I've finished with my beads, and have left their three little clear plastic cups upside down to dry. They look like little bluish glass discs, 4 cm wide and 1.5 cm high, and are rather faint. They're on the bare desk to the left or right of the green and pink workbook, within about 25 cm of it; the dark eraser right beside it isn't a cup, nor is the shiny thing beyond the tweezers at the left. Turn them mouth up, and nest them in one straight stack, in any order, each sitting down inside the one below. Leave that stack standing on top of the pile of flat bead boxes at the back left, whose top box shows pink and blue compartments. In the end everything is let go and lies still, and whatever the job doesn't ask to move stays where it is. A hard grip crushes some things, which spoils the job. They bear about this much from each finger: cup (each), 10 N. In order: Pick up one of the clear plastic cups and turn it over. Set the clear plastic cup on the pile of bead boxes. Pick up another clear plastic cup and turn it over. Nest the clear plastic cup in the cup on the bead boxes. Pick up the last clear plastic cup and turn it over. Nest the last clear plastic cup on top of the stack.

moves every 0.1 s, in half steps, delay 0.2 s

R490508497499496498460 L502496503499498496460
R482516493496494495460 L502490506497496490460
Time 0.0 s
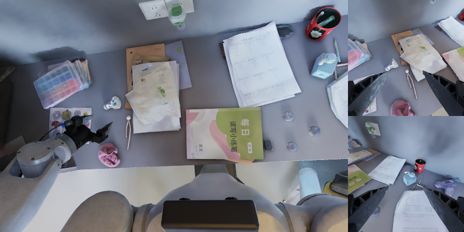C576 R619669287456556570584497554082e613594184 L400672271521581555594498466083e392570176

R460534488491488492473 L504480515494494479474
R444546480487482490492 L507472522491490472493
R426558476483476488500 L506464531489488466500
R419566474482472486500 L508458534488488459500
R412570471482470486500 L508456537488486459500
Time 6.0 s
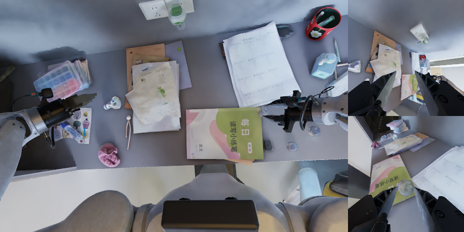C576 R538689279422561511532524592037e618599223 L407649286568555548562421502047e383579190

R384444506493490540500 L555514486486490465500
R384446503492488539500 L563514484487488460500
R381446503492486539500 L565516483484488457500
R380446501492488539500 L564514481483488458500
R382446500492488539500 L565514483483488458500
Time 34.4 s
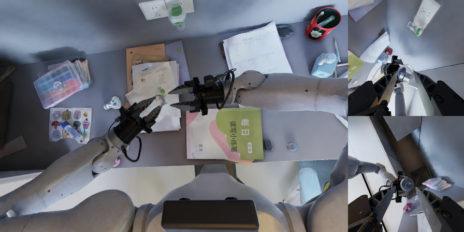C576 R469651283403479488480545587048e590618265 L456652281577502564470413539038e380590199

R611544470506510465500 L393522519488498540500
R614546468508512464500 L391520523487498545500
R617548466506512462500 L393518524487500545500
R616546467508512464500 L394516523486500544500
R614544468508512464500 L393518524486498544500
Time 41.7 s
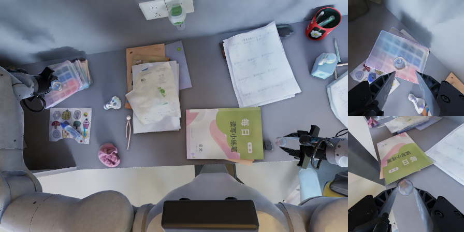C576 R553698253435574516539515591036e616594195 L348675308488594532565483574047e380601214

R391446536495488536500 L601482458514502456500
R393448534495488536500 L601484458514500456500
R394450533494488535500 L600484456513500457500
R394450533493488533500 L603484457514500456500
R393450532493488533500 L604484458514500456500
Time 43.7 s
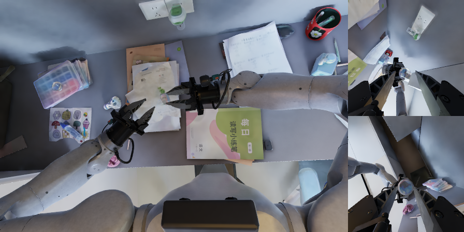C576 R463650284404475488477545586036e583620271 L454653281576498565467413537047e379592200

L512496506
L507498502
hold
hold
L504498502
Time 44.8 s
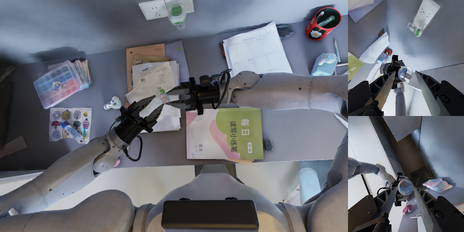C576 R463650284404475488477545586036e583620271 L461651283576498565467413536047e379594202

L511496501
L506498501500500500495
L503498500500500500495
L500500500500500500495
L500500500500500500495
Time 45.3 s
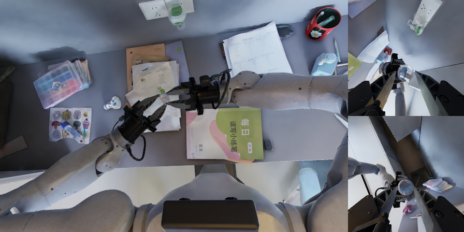C576 R463650284404475488477545586036e583620271 L463650283576498565466413537043e379595203

L500500500500500500495
L498500501500500500495
hold
hold
hold
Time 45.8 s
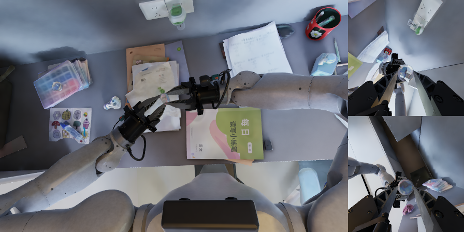C576 R463650284404475488477545586036e583620271 L463650283576498565467413537037e379595203

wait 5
R500500500500500500514
R500500500500500500512
R500500500500500500507
hold
hold
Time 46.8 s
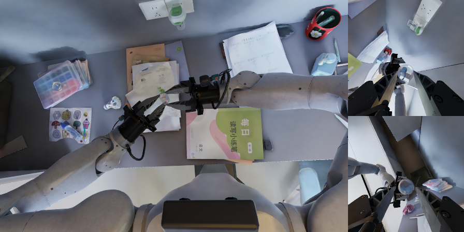C576 R463650284404475488477545586047e583620270 L463650283576498565466413537037e379594202

hold
R507500502 L494502495
R514498505 L484506492
R530500510 L457514493496500508500
R544502512 L440518493494500515500
R555510513 L417520503491498527500
R563516513 L405522510488498534500
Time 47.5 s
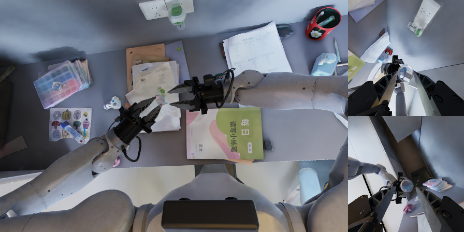C576 R468650285404475487476545586047e586620269 L456652282577502564470413538037e380590199

R566524510 L395520517488498540500
R567526509 L395520520486500544500
R560524507 L391516523486500544500
R552522505 L393516524486498544500
R536516505 L394518523487498545500
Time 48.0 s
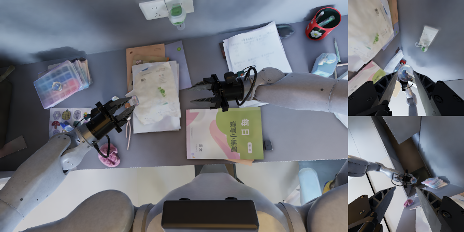C576 R484655286404475487477545586047e592619264 L431659285570538561502414551037e382580192

R524510505 L396516522486500544500
R511504501 L396516522484500545500
R504502499 L396518522484498545500
L396518522486498544500
L399518522484500542500
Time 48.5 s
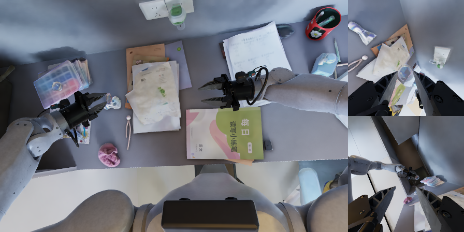C576 R489657287404475488477545586047e594619262 L403664290546572552535431563037e383578191

L399520522484500542500
L400520524486500541500
L401520523484500542500
L403520524484500542500
L405520525486500541500
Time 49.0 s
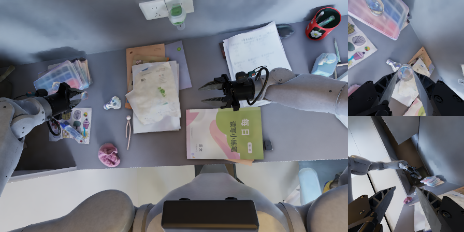C576 R489658287404475488477545586047e594619262 L375670294512591539558462572037e381583197

L404520523486500541500
L417518520487500535500
L429518519488500530500
L451512515493500520500
L473508511497498512500
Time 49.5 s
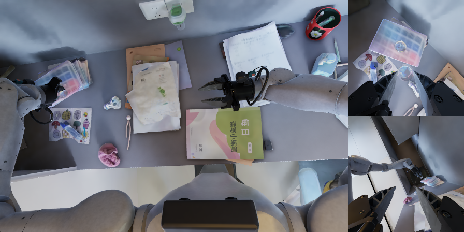C576 R489657287404475488477545586047e594619262 L350675299477594526567495574037e379594206

L485502504498498507500
hold
hold
hold
hold
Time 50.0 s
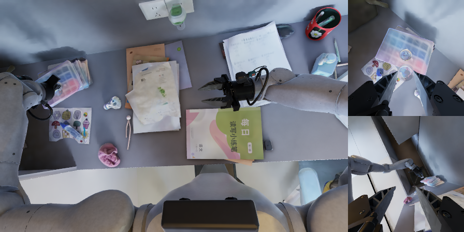C576 R489657287404475488477545586047e594619262 L347675300472593525566500575037e379599210

L495502506
L489502511
L476504521
L463506531
L465508537
L470508536
L481510525
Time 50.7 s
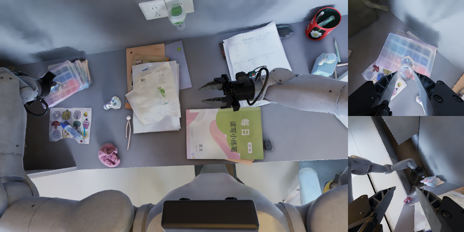C576 R489657287404475488477545586047e594619262 L339677306471593524566501575037e380604215

L491512514
L496516505
L500516503
L500518500
L502520499
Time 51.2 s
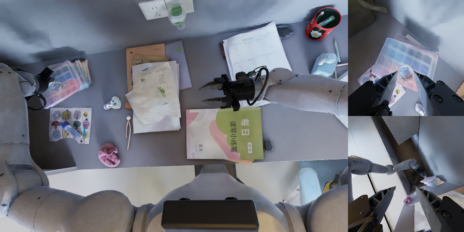C576 R489657287404475488477545586047e594619262 L336679309472593525566500575037e381608220

L500516497
L500510497
L500506497500500500512
L502506499500500500512e498490501
L500504497500500500506e500490503
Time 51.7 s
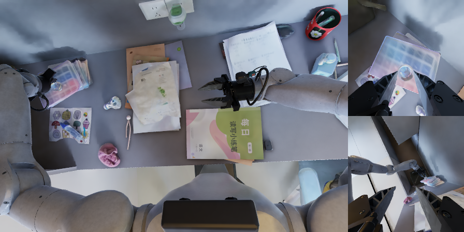C576 R489657287404475488477545586047e594619262 L336682309472593525566500575042e381609221

L497496500
hold
L500502497
L500496497
L500488500
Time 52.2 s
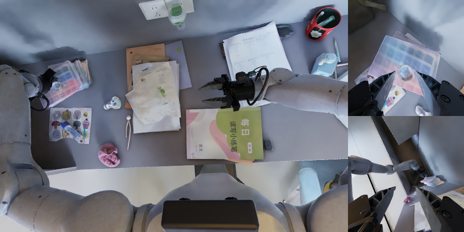C576 R489657287404475488477545586047e594619262 L337682309472593525566500575048e381608221

L502472499
L506460498
L517446487
L529442475
L535448463
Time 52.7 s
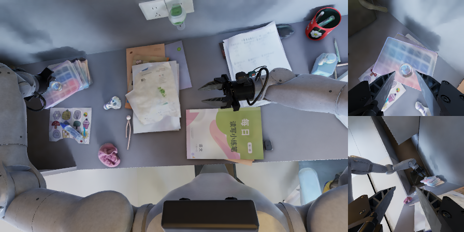C576 R489657287404475488477545586047e594619262 L339675308472593525566499575048e380604217

L541456458
L532472466
L521484474
L511494484
L501498494
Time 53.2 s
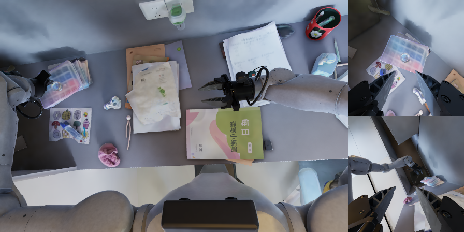C576 R489657287404475488477545586047e594619262 L347665300472593526566499575048e379596208

hold
hold
hold
hold
hold
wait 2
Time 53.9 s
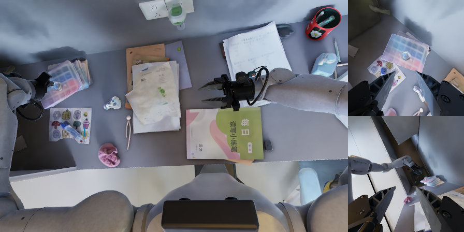C576 R489657287404475488477545586047e594619262 L348665299472593525566500575048e379594206

hold
hold
hold
hold
hold
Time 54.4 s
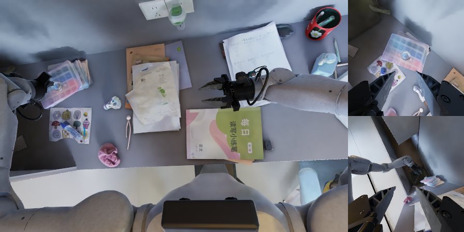C576 R489657287404475488477545586047e594619262 L348665299472593525566500575048e379594206

hold
hold
hold
hold
hold
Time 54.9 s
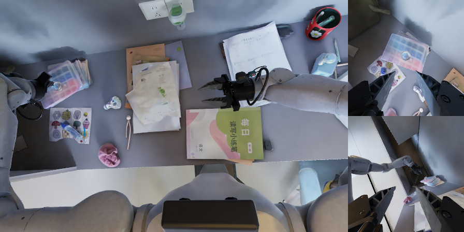C576 R489657287404475488477545586047e594619262 L348665299472593525566500575048e379594206

done
